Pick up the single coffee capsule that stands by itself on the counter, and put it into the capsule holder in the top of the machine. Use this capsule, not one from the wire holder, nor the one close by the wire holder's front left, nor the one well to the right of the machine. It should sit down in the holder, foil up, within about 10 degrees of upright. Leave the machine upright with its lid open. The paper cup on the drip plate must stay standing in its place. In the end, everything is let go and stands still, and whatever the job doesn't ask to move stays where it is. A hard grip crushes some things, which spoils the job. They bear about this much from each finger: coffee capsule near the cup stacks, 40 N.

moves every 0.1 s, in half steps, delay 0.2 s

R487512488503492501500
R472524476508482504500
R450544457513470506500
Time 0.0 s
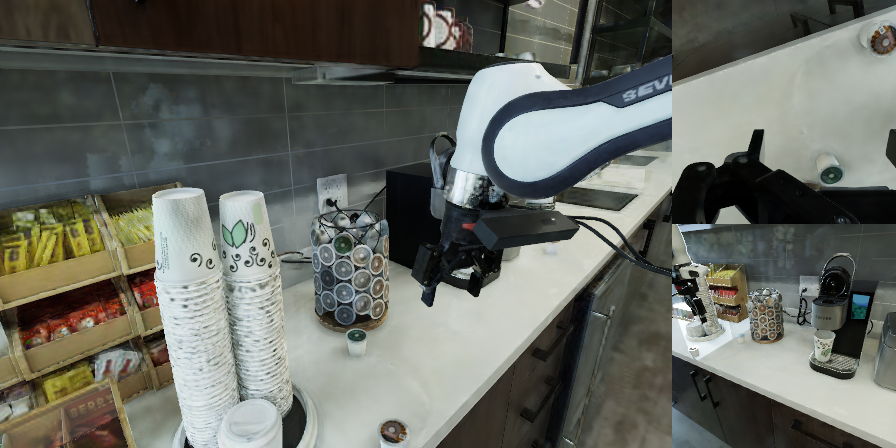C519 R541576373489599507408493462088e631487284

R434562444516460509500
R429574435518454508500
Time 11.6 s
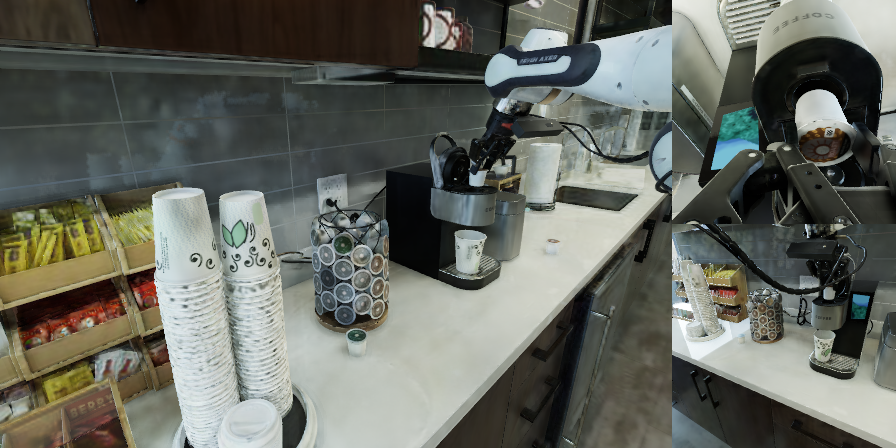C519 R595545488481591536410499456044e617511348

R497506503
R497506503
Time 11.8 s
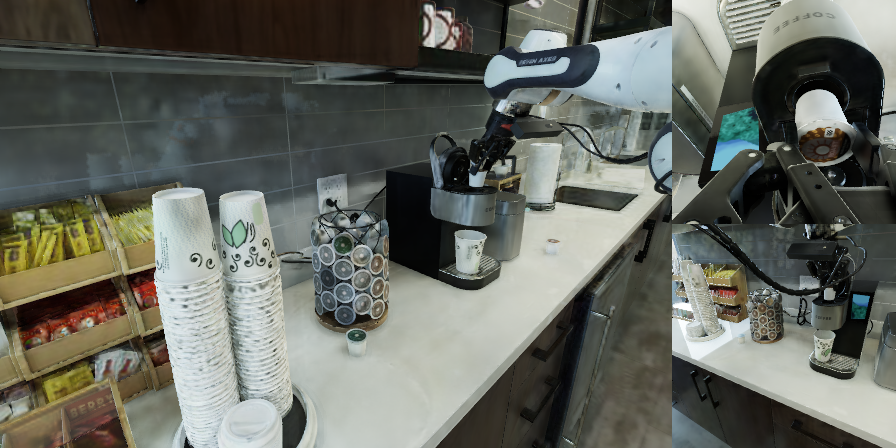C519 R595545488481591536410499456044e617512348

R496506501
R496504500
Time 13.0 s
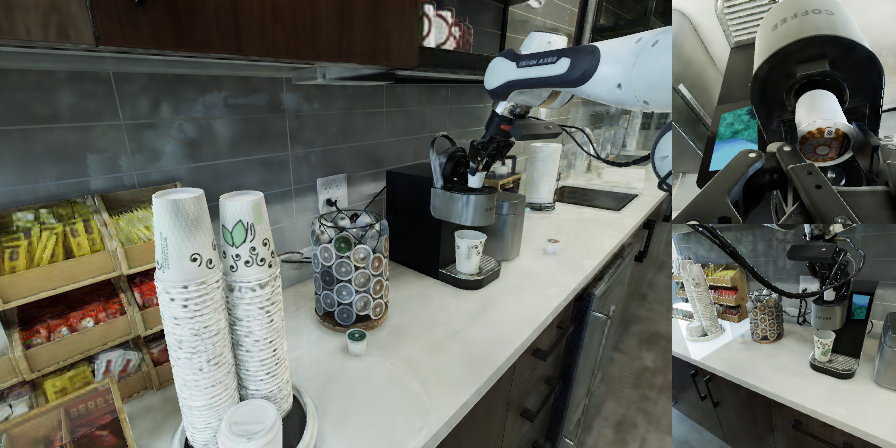C519 R595545489480591537410498456044e617511347

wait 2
R501510502
R501520502
R500534504
R499546503
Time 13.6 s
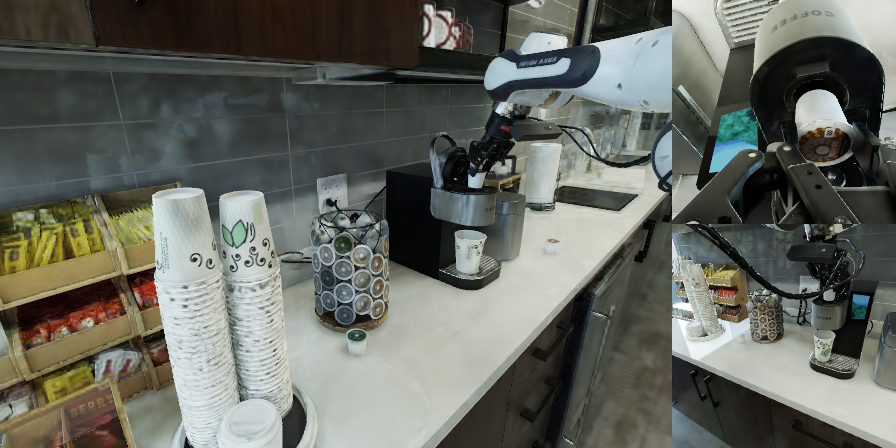C519 R595546489480591537410498456044e617511347

R498548501
R497546499
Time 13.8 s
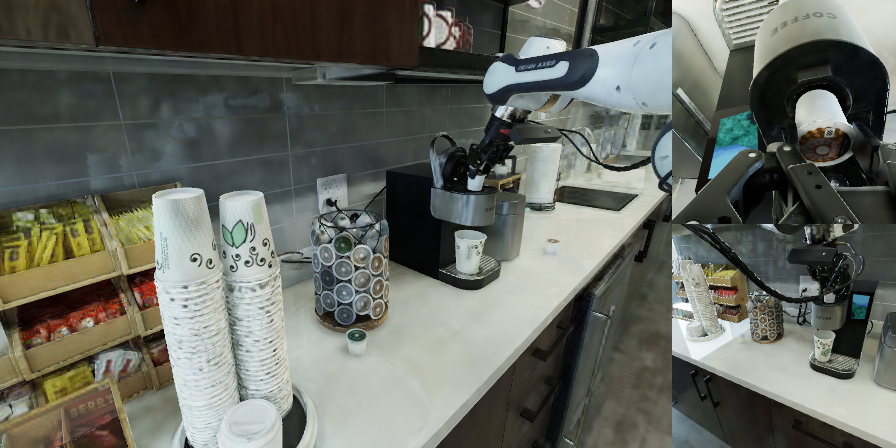C519 R595549489480591537410498457044e617511347

R499530496
R499514496
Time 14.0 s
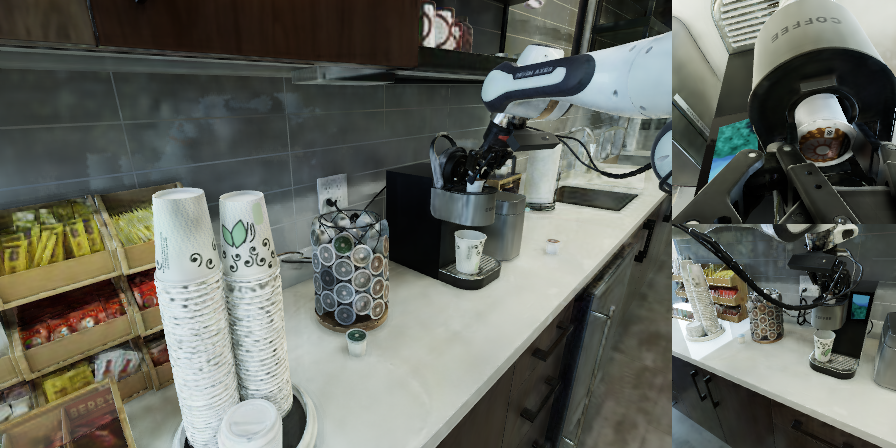C519 R595553490480591537410498457044e617511347

R500500494
R500496496
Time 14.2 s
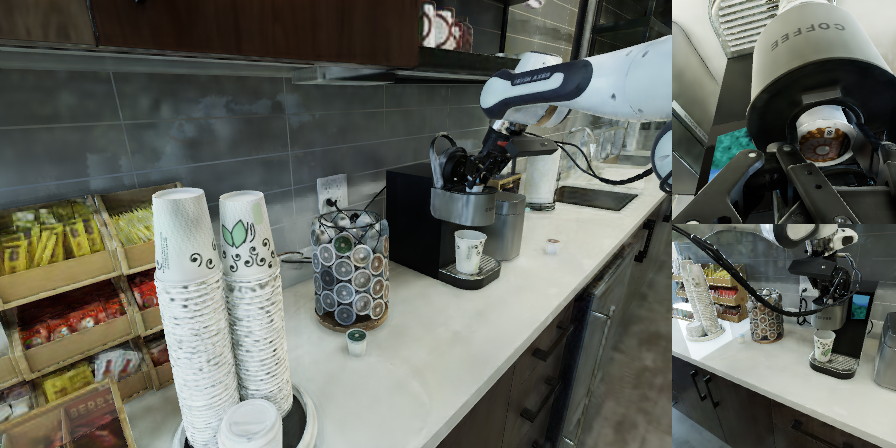C519 R595555490480591537409497458044e617511347

R500496496
R500498496
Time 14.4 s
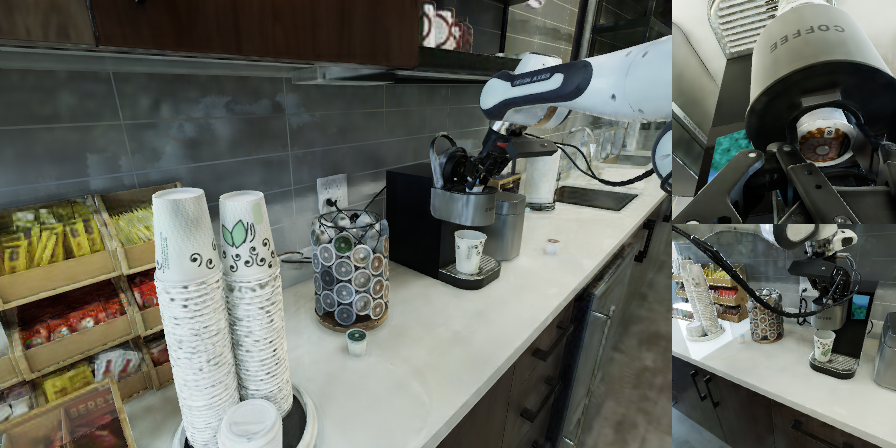C519 R595556490480591537409497458044e617511347

hold
hold
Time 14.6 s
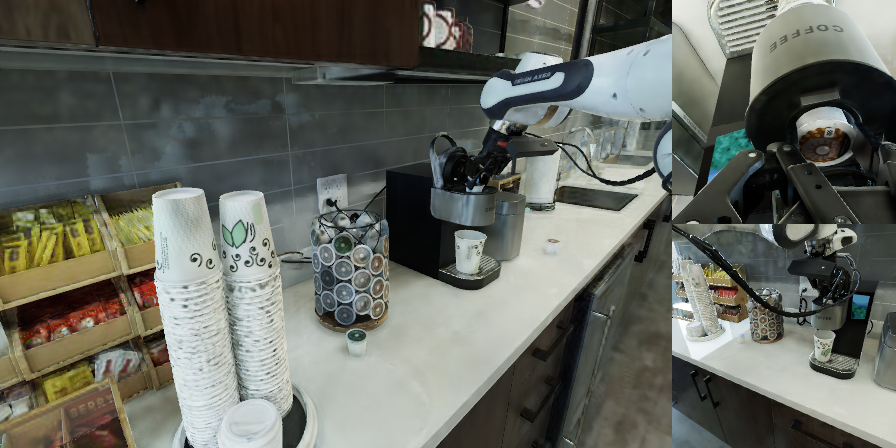C519 R594555489480591537410497457044e617510346

hold
hold
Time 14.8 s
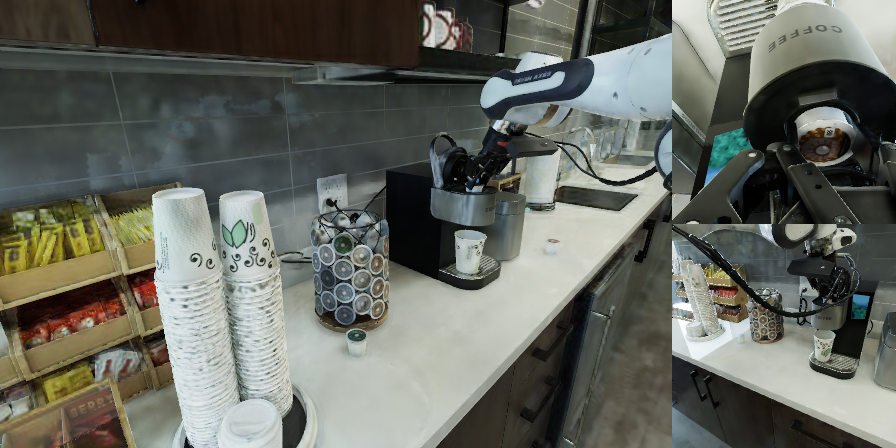C519 R594555489480591537410498457044e617510346

hold
hold
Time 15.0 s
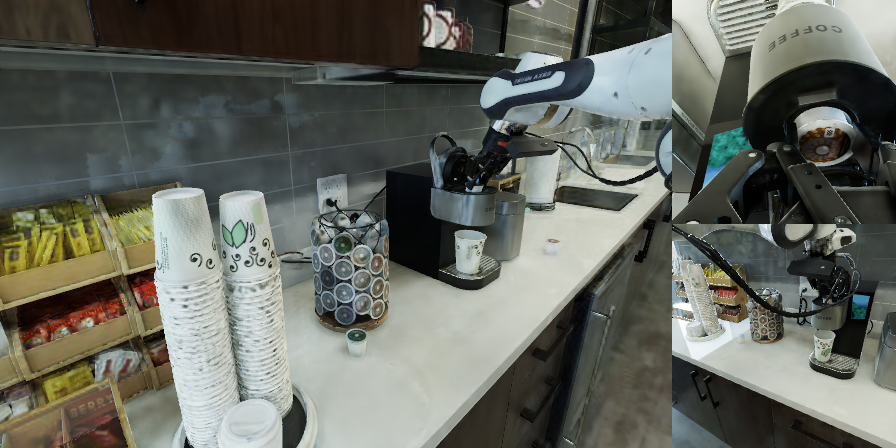C519 R594555489480591537410498456044e617510346

hold
hold
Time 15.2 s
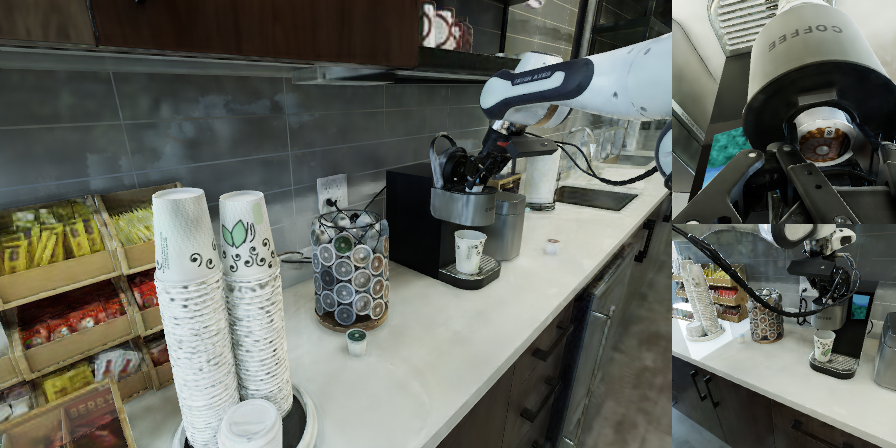C519 R594555489480591537410498456044e617510346

hold
hold
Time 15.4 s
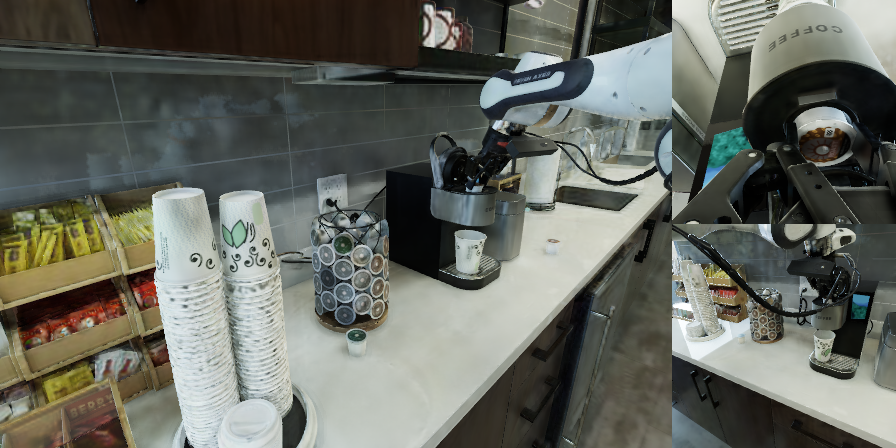C519 R594555489480591537410498456044e617510346

hold
R503500501500500500517
R503500501500500500517
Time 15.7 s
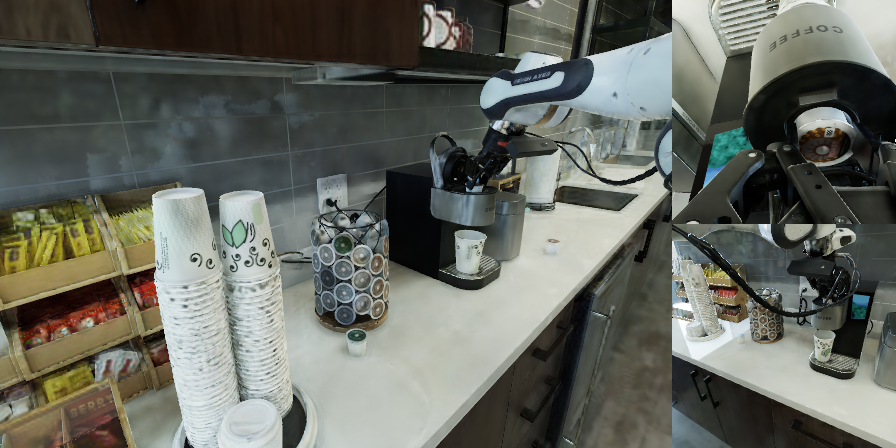C519 R594555489480591537410498456044e617510346

R503500501500500500517
R500500500500500500512
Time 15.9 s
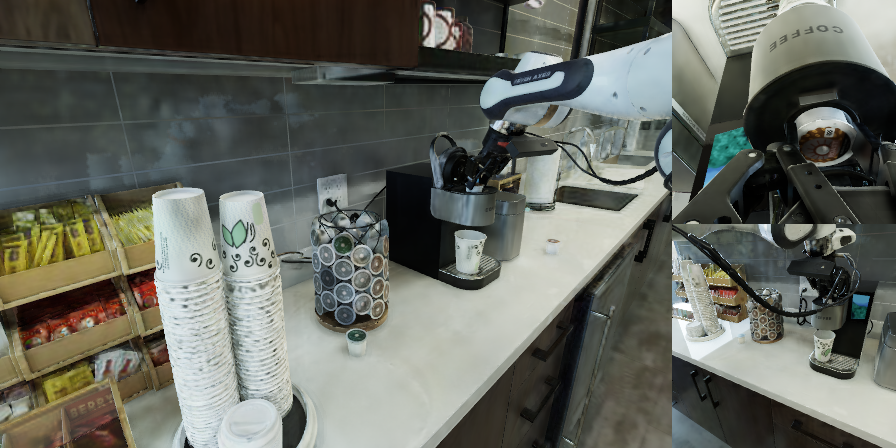C519 R594555489480591537410498456047e617510346

R496498500
R494498500
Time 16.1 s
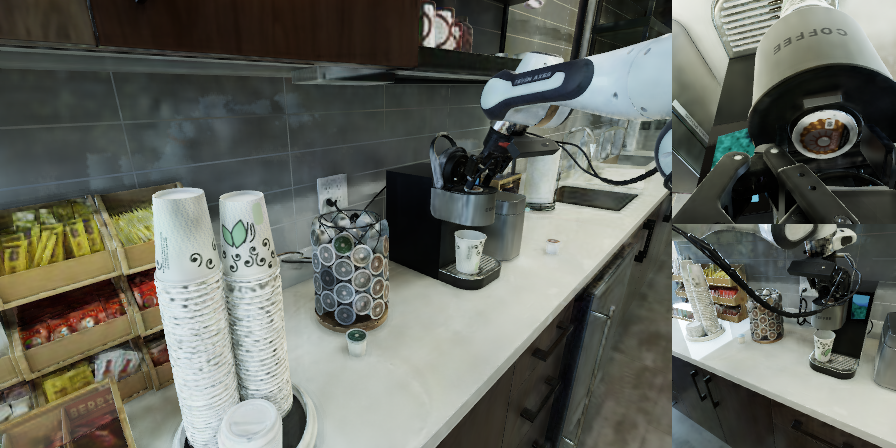C519 R595555489481591537410499457060e617510346

R494498500
R494498500
